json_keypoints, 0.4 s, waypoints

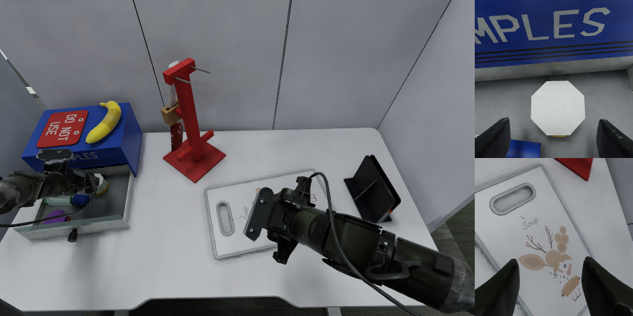R 233 -74 234, 60 29 -74, 79 -32 52, 45. L 400 438 87, 60 4 -80, 4 -100 -2, 65. Camera -11 -10 699, 63 2 -78, 1 -100 -2
{"right": {"points": [160.3, -109.3, 323.2, 206.9, -63.6, 217.5, 258.2, -84.4, 250.9]}, "left": {"points": [328.3, 433.6, 183.5, 401.9, 395.7, 86.7, 398.3, 480.7, 88.1]}}

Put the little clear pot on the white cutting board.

{"right": {"points": [160.2, -109.4, 323.2, 206.3, -63.5, 217.1, 258.8, -84.9, 251.3]}, "left": {"points": [354.3, 431.0, 143.8, 428.1, 393.3, 47.0, 423.3, 478.9, 48.0]}}
